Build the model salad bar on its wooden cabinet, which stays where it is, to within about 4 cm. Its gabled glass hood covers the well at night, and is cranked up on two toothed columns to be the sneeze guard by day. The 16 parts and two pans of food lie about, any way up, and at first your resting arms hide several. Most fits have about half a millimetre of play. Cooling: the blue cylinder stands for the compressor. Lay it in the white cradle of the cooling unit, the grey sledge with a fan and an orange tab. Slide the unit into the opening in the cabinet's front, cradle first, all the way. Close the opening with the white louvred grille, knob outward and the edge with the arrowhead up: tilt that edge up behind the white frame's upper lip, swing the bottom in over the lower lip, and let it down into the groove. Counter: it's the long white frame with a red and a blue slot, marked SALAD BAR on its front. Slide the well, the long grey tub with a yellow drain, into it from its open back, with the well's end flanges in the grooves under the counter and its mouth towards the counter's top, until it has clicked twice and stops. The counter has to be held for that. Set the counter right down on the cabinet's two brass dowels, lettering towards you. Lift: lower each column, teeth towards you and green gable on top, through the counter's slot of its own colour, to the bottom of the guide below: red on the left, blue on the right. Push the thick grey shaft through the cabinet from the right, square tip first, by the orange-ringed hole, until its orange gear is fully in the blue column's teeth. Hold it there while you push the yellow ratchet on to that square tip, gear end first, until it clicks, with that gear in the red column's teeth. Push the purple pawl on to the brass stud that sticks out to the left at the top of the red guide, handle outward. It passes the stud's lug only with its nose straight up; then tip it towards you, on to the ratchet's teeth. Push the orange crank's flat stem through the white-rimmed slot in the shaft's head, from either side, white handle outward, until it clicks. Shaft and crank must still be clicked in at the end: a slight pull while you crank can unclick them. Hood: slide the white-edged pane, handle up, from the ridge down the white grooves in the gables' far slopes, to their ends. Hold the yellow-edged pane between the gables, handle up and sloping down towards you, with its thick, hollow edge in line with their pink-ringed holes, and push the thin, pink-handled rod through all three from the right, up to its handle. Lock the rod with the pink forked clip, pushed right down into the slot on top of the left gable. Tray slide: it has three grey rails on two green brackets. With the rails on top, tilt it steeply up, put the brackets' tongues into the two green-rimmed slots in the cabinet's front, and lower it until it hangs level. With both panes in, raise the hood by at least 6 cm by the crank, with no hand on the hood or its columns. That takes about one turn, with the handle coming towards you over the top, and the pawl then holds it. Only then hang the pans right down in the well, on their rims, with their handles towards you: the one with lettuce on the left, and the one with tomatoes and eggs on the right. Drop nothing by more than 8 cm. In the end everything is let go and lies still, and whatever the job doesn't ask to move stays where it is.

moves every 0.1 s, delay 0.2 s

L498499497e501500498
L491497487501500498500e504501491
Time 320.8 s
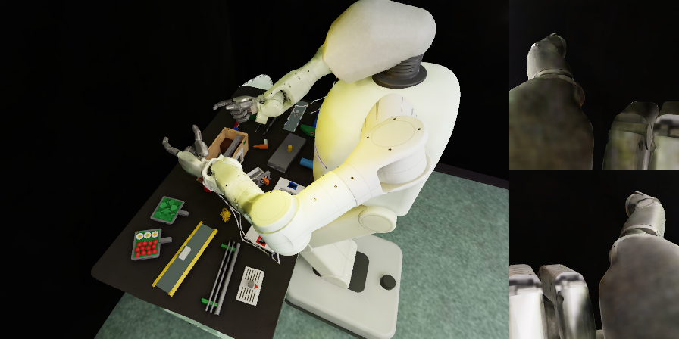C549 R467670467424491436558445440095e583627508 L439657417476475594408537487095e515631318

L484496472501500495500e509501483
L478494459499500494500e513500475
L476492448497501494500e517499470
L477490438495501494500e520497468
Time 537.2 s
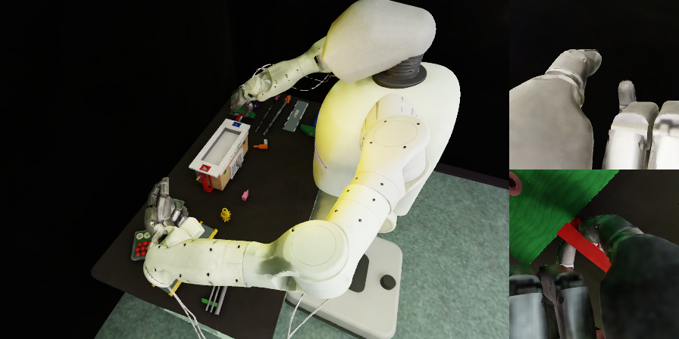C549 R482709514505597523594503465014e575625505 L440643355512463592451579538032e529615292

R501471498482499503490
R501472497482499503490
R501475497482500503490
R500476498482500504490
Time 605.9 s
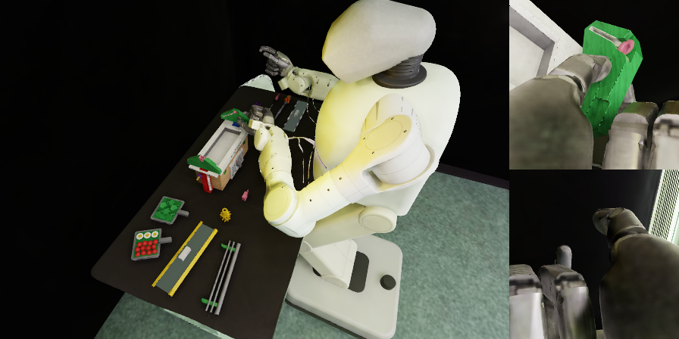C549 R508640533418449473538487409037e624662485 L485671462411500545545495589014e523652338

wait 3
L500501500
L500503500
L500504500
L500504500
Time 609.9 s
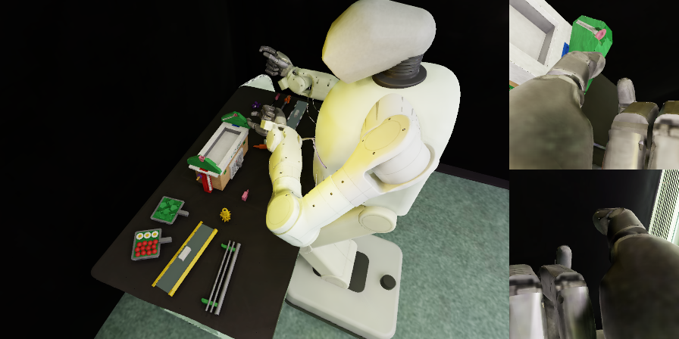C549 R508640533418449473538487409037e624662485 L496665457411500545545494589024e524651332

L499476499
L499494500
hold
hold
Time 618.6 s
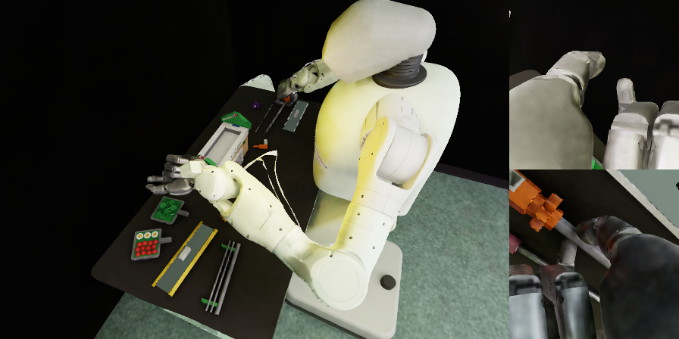C549 R540714542510596528587505452008e626624514 L430642354403493476475533591024e542639293

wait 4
R500497500
R500493500
R500483501
R500476501
R500484501
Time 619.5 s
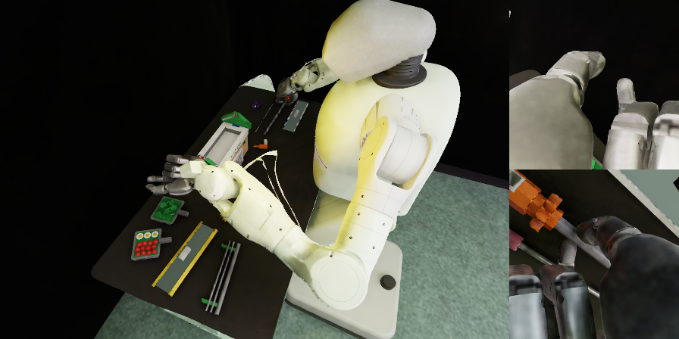C549 R540711542510596528587505452008e626623515 L430642354403493476475533591025e542639293

R500496501
hold
hold
hold
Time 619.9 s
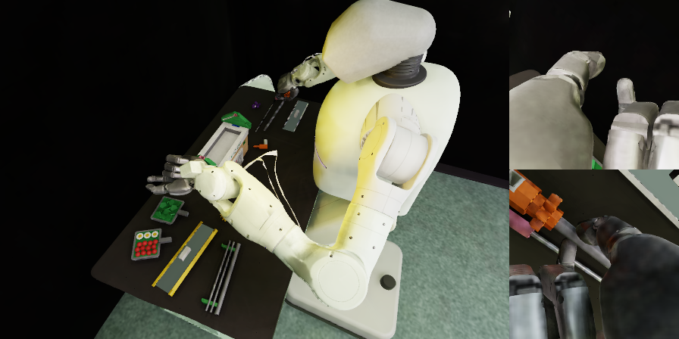C549 R540706543510596528587505452008e627619515 L430642354403493476475533591025e542639293

R495501486496498501494e499501500
R481503450487495504494e495505500
R466501405475492507494e490511499
R461491370467488509494e486515498
R467477352463485508494e483515498
R481463351462483506494e481514498
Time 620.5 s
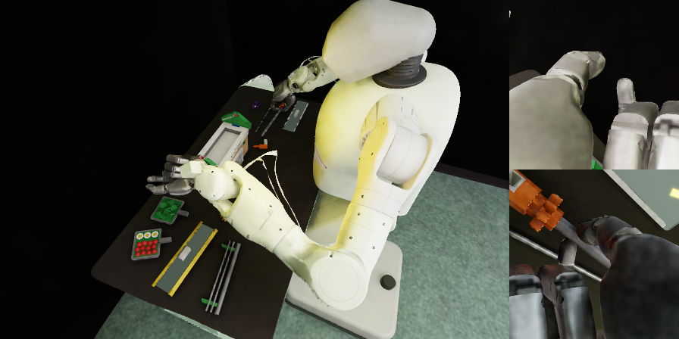C549 R530707513502600501591499459008e624622515 L430642354403493476475533591025e542639293

R495454368466483505494e482511498
R505457399474486502494e485508498
R507471440484492501494e490505499
R504489478494497500494e497502500
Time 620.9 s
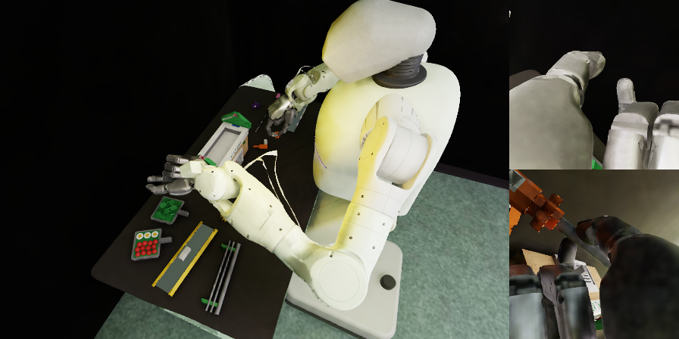C549 R524691454500587451598491485008e617627514 L430642354403493476475533591025e542639293

R500498496
hold
hold
hold
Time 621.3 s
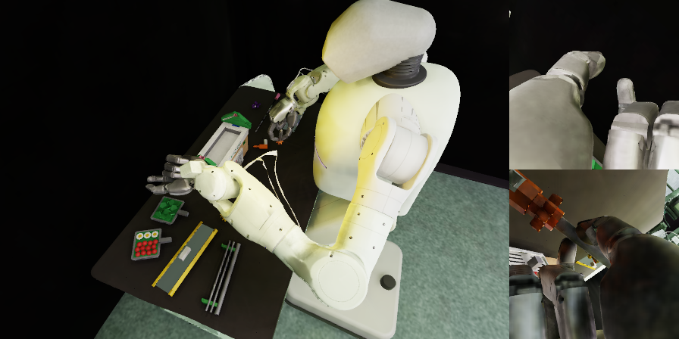C549 R526686443503582443599490491008e615629514 L430642354403493476475533591025e542639293

hold
R499503493497499500494e497504499
R496509472487497499494e487516494
R492513445476494499494e474529486
R492515427469492499494e464537478
R494513418467491500494e459539470
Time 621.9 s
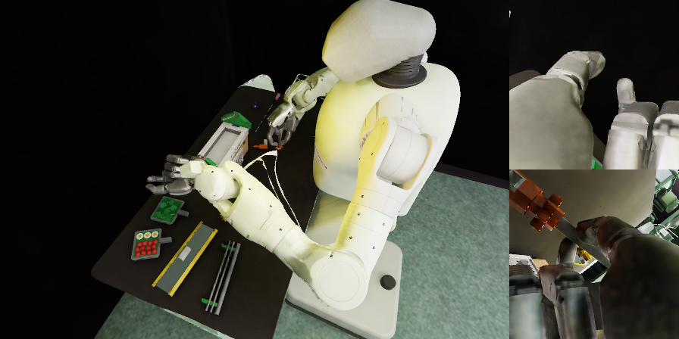C549 R525689435506573432599488496008e611634511 L430642354403493476475533591025e542639293

R497510418470490502494e457536465
R501506427476491503494e461529464
R503504443482493503494e469520469
R503502465490496503494e481511480
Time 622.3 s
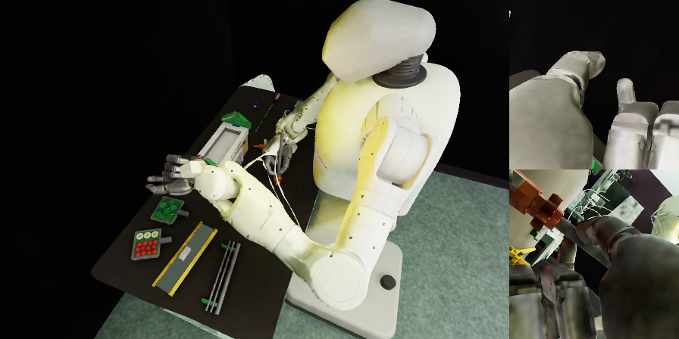C549 R523695402517537409599490514008e595648500 L430642354403493476475533591025e542639293

R501500486497499502494e493504492
R500499498
hold
hold
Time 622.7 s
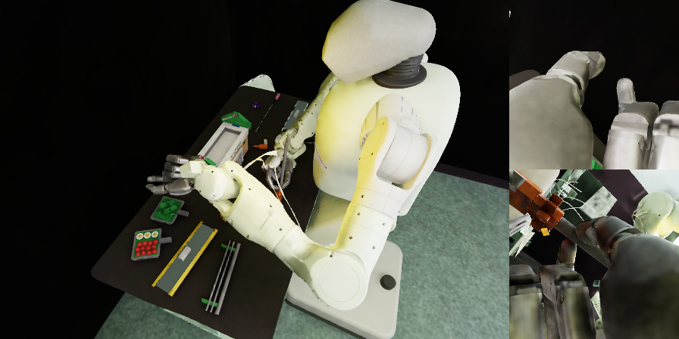C549 R524695390520526406598495520008e588653492 L430642354403493476475533591025e542639293

hold
R500501500
R500503500500501499494
R500504500500502499494
R500503500
R501503500500502500494
R501503499
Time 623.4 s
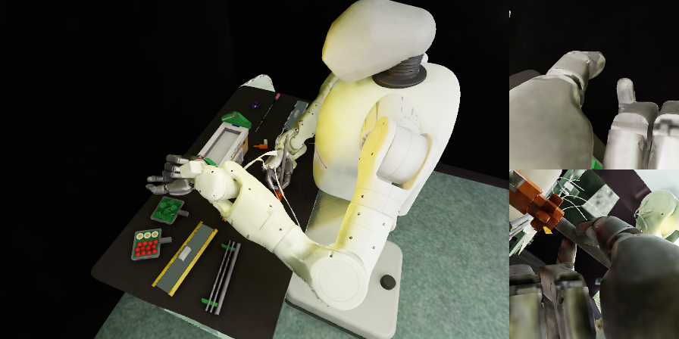C549 R524696390519526405598495518008e588653492 L430642354403493476475533591025e542639293

R501504499500502499494
R500503500
R500503500
R500503500
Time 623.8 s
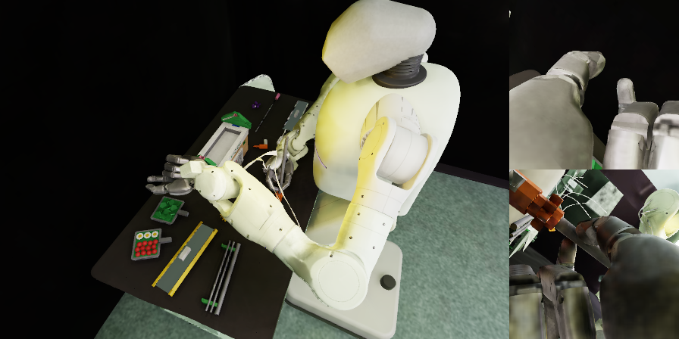C549 R524698390516526405599494515008e589654492 L430642354403493476475533591025e542639293

hold
R501501499
R501502499
R500502499
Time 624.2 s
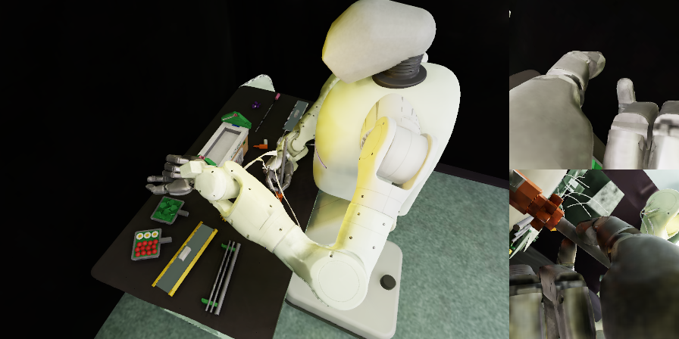C549 R524699390516526405599494515008e589654491 L430642354403493476475533591025e542639293

hold
hold
hold
hold
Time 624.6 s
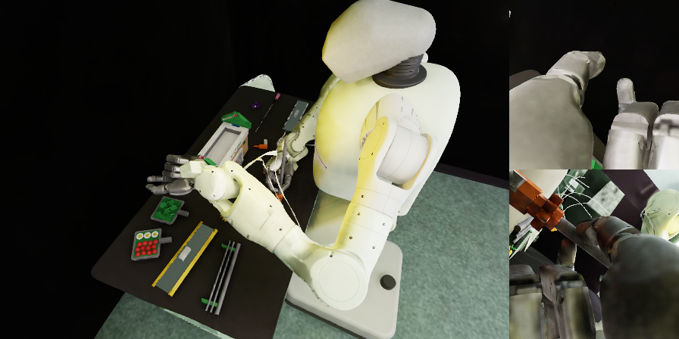C549 R524699390516526405599494515008e589655491 L430642354403493476475533591025e542639293

R501500500500500500519
R501500500500500500519
R500500501500500500513
hold
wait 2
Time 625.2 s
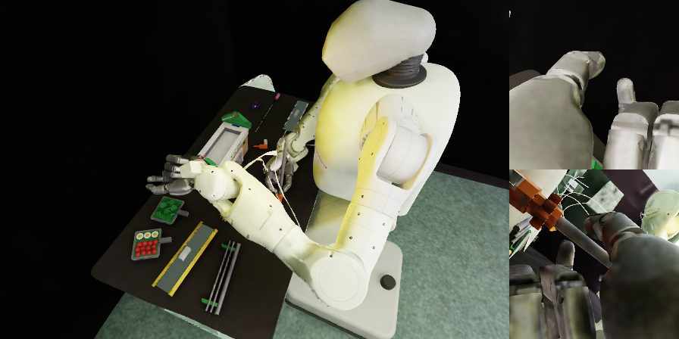C549 R524699390516525405599494515022e589654491 L430642354403493476475533591025e542639293

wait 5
R498498511e503496506
R496494533e508488517
R496492538e509486519
R498496520e505492510
R499499504
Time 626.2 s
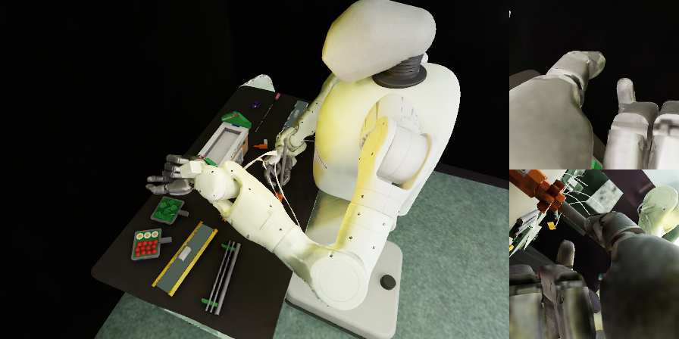C549 R523697398516525405599494515022e590652495 L430642354403493476475533591025e542639293

hold
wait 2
R500500500501501500500e501500501
R497498505501502501500e505500502
R494497513501503503500e509501502
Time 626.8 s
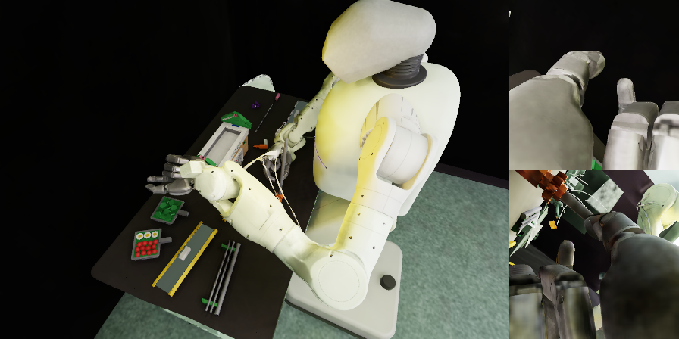C549 R522697401516526405599494515022e592650497 L430642354403493476475533591025e542639293

R492496520501504504500e514502503
R490496526502506505500e518501504
R489496533503507506500e521500505
R489495541505508507500e524499506
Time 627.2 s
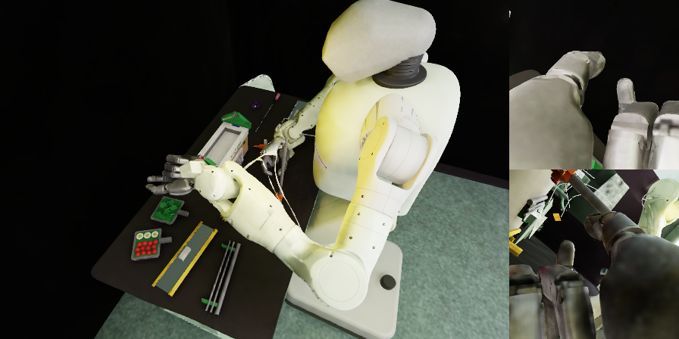C549 R519695407509528404600499509022e596651498 L430642354403493476475533591025e542639293

R490496549507509507500e527498507
R492497555508509507500e529496507
R495497561511509507500e530494507
R498497566514509507500e531491507
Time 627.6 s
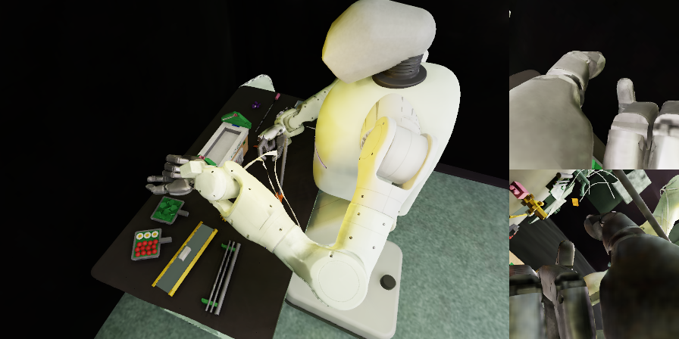C549 R514693426494536407600509497022e607650501 L430642354403493476475533591025e542639293

R502496570515509507500e531488507
R506495573517509506500e530486508
R509493574520508505500e529483507
R512490573521506504500e527481507
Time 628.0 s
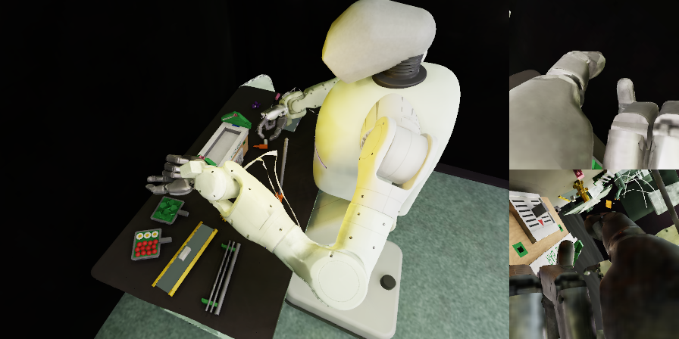C549 R513691455477553418597522487022e619646504 L430642354403493476475533591025e542639293

R513487570522505503500e524480507
R514484567522504502500e521478507
R515481563522503502500e519477507
R514478558522503501500e517477506
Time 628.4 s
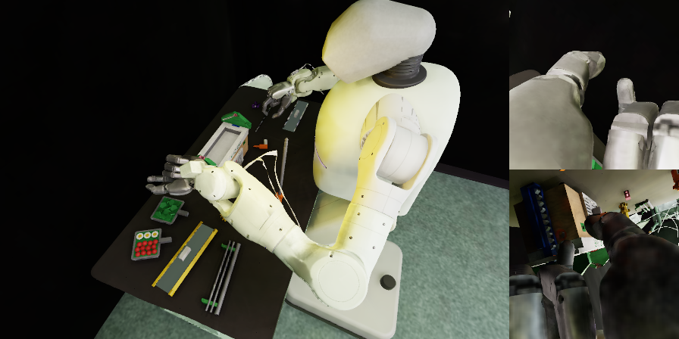C549 R518686487467574441594532487022e630638507 L430642354403493476475533591025e542639293

R512476551522502500500e513478505
R511476545520501500500e510480505
R509476539518500500500e508481505
R507477531516499499500e505483504
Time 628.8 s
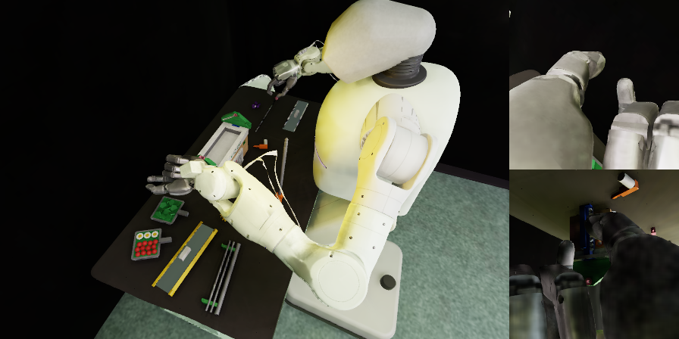C549 R523676511463588470593537495022e637629509 L430642354403493476475533591025e542639293

R505479525514499499500e504485504
R503483519511500500500e503488503
R502488513508500500500e502492502
R501493507505500500500e500495501
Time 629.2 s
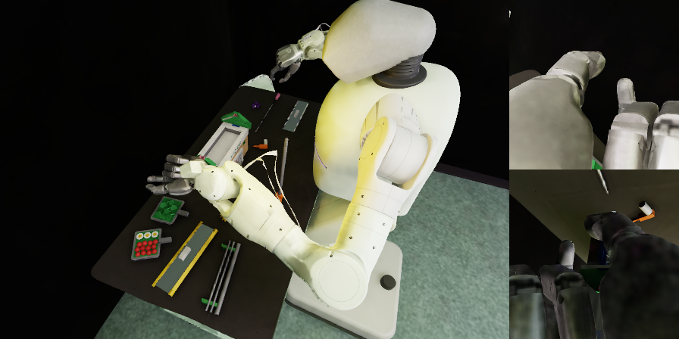C549 R525666524464593490593537504022e639622511 L430642354403493476475533591025e542639293

R500498502e500498501
hold
hold
hold
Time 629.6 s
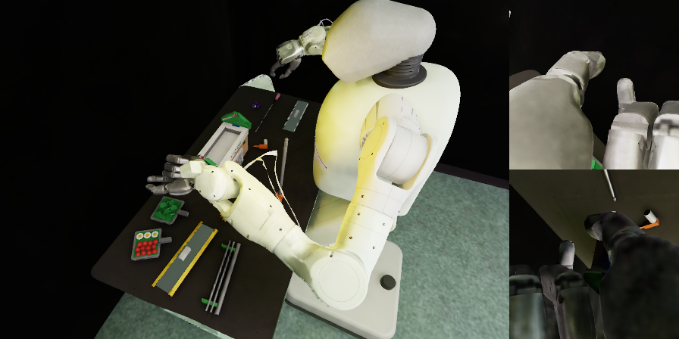C549 R526664526464593495593536507022e639620511 L430642354403493476475533591025e542639293

hold
L500499499e500500500
L499497498499499502500e500500500
L498494497498499504500e500500500
L496490495497498506500e500500500
L495487493496497508500e499500500
L495483493494497510500e499500500
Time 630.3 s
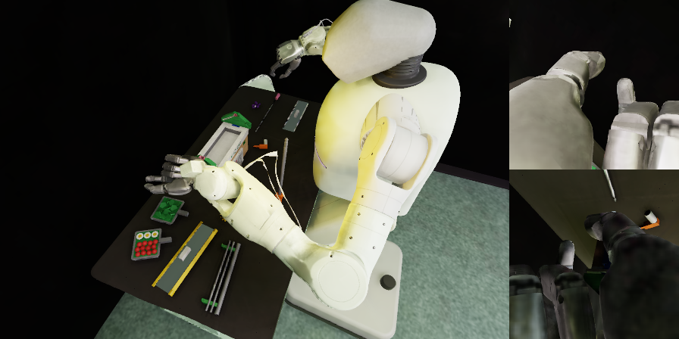C549 R526664526464593495593536507022e639620511 L429640353404488475472534590025e542639293

L495480492493497511500e499500501
L496477492493496512500e499500501
L496474492492496514500e499500501
L498471493491496516500e499500501
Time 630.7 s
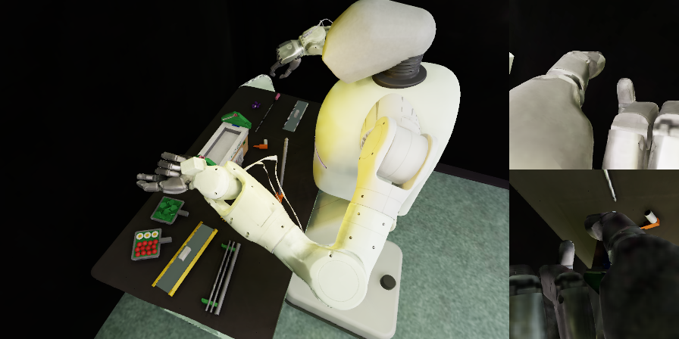C549 R526664526464593495593536507022e639620511 L427632349408471472462537585025e542639293

L500469494491496517500e499499500
L502467496490497518500e499499500
L505465498489497519500e499500501
L508464500488497520500e498500501
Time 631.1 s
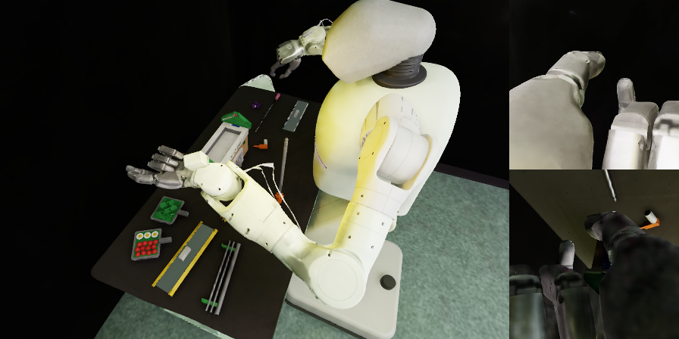C549 R526664526464593495593536507022e639620511 L427619346421446473448537577025e541639293

L510464504487497521500e498499501
L513465507487498521500e498499501
L517465510486499521500e499500501
L520468513485499521500e499500501
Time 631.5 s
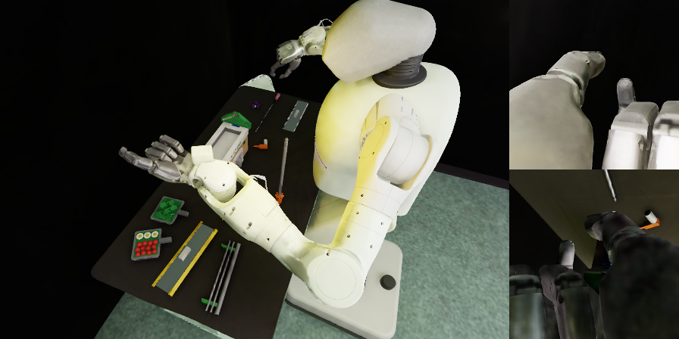C549 R526664526464593495593536507022e639620511 L431604347443420483434533567025e541639294

L522471516485499522500e498499501
L524475520484500522500e498499501
L526479523483501521500e498500501
L527484524483501521500e498500501
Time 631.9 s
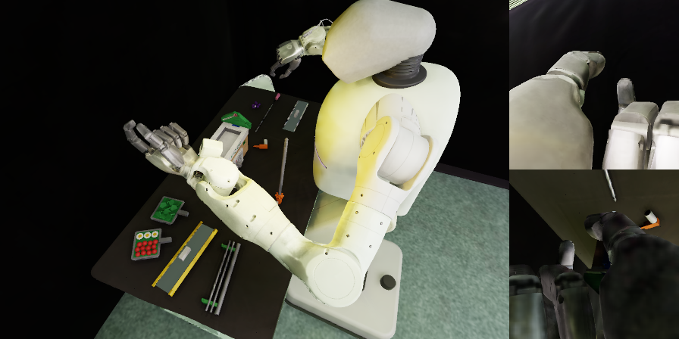C549 R526664526464593495593536507022e639620511 L440590353472404503423524560025e540639294

L527488525483501520500e498499501
L526494527483501519500e498499501
L526499528482502519500e498500501
L525503527482502518500e498500501
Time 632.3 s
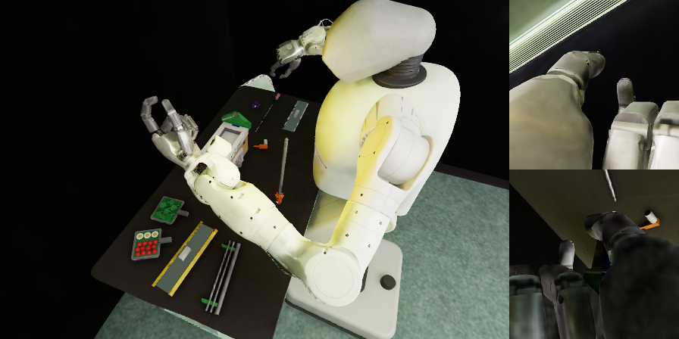C549 R526664526464593495593536507023e639620511 L451584364503404529418514555025e539639294

L524507526482502517500e499500501
L522511525483502515500e499500501
L519513523484501514500e498499501
L517516522484501514500e498499501
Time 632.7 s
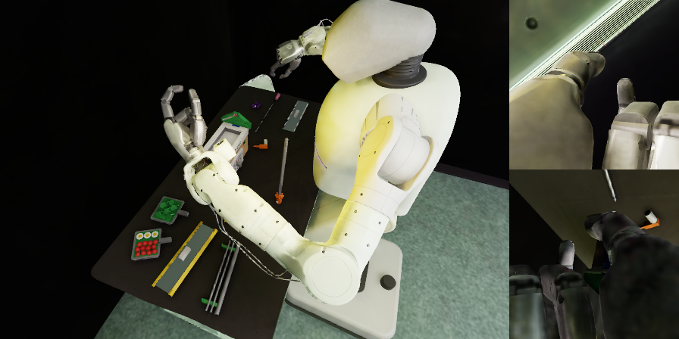C549 R526664526464593495593536507023e639620511 L462586376528420554417508555025e538638295

L515518519484501512500e499499501
L512518516485501511500e499500500
L510518514487501510500e499500501
L508517512488501508500e499500501
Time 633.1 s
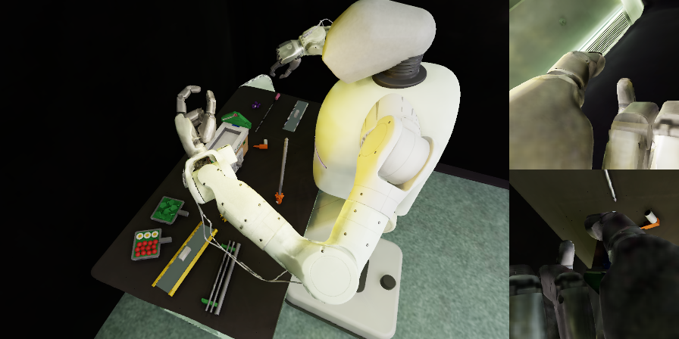C549 R526664526464593495593536507023e639620511 L469593385543443570416504555025e538638295

L507516510489501507500e499500500
L505514508491500506500e499499500
L503511506493500505500e499500500
L502508504495500503500e499500501
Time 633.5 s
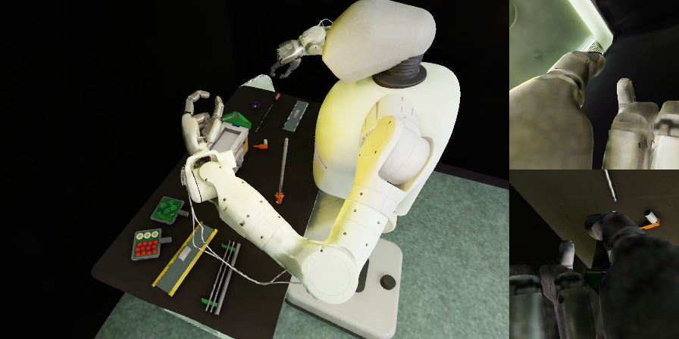C549 R526664526464593495593536507023e639620511 L473601390549461578416504555025e538638295

L501504502497500502500e500500500
L501502501e500500500
hold
hold
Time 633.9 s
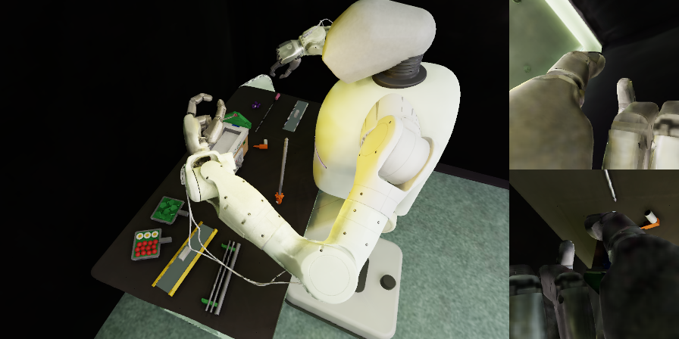C549 R526664526464593495593536507023e639620511 L474603392551469580416504555025e537638295

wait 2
L500502501e500501500
L503507502498500501500e502501500
L506515505495499503500e504502498
L509523507492499505500e505502498
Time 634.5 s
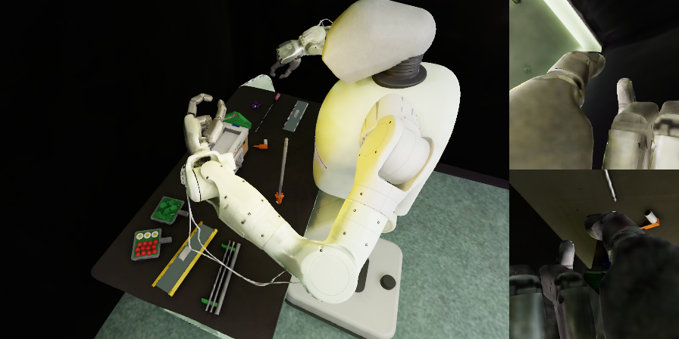C549 R526664526464593495593536507023e639620511 L474604392551470580416504555025e538638295

L512529507490500506500e507503497
L515535508488500507500e509503496
L518540508487500508500e510503495
L520544507486500510500e512503495
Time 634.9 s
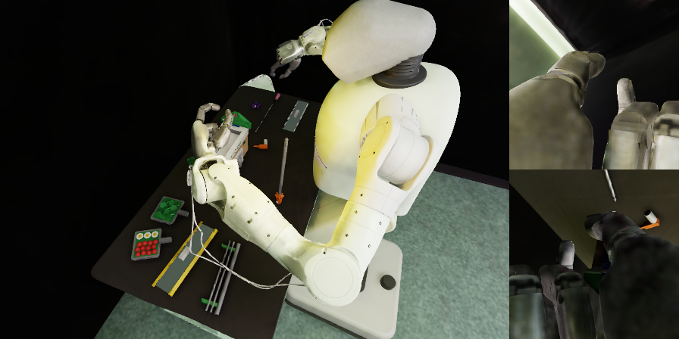C549 R526664526464593495593536507023e639620511 L478615395552485584416504553025e540639294

L522547506485501511500e512503495
L523549504484502511500e513502494
L524550502483502512500e514502494
L526550499483503513500e515501493
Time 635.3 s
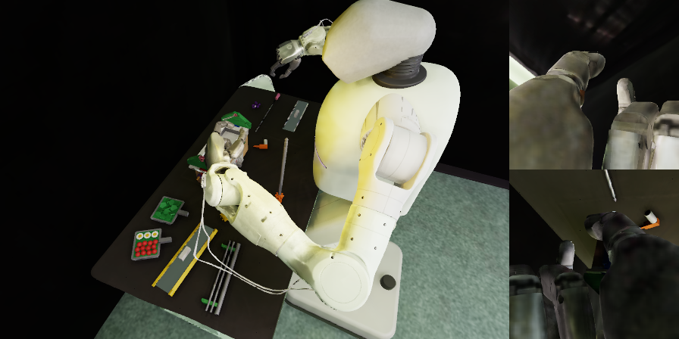C549 R526664526464593495593536507023e639620511 L487635398554512584416503554025e545640292

L527549496483504514500e515500493
L526548494484505514500e515500494
L525545492485505513500e514499494
L525542491485506513500e514498494
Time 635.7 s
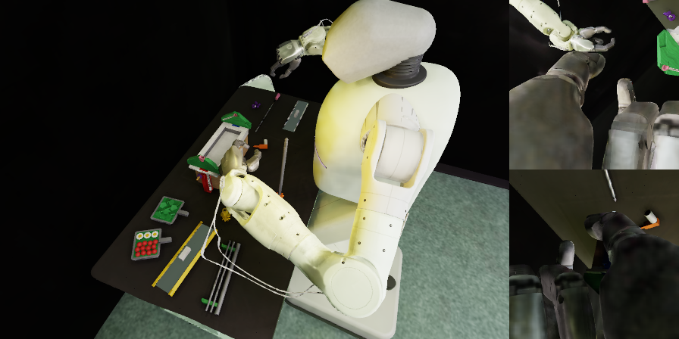C549 R526664526464593495593536507023e639620511 L499657397552544574418500558025e551641289

L524539489485507513500e513498494
L522535488487506512500e512497494
L520530488488506511500e511497495
L518526489489506510500e510497496
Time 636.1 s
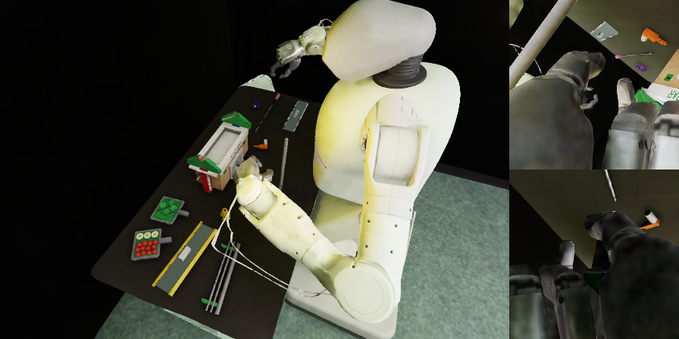C549 R526664527464593495593536507023e639620511 L509674393546569556424498565025e557640287

L515522490491506509500e508497496
L512517490492506508500e507497497
L510513492494504506500e506498497
L507510494496503504500e504498498
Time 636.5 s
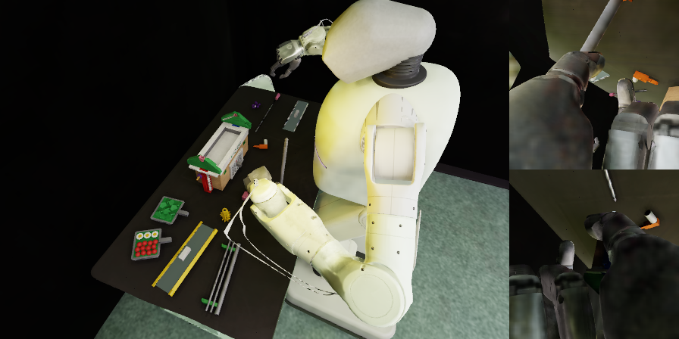C549 R526664527464593495593536507023e639620511 L516685389539583540431498572025e561639285

L504505497498502503500e502499499
Le501499499
hold
hold
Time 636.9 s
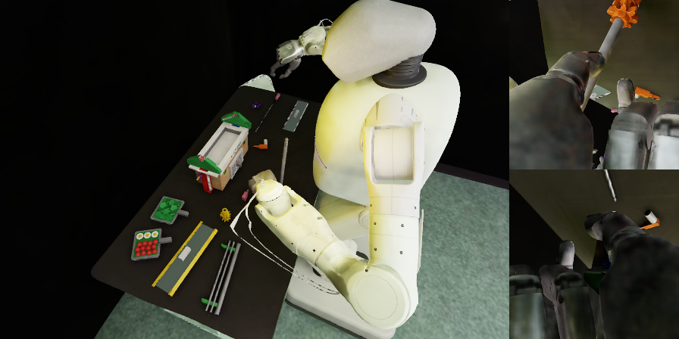C549 R526664527464593495593536507023e639620511 L519688387536587535434498575025e563638284

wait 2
L501505500
L503509501
L503509501499499499500
L502508501
L502507501
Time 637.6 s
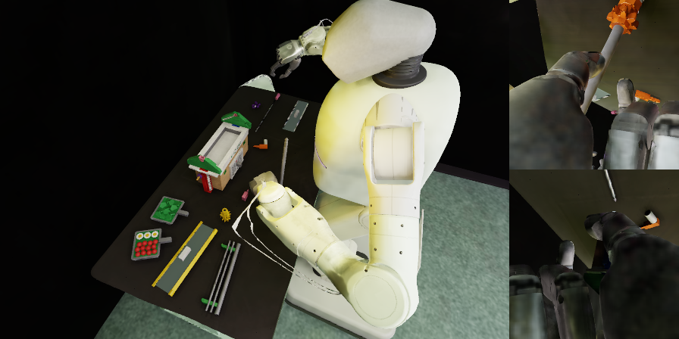C549 R526664527464593495593536507023e639620511 L520691387536587534434498575025e563639284

L502506501
L502506500e497496498
L501504500e495495498
L500503500
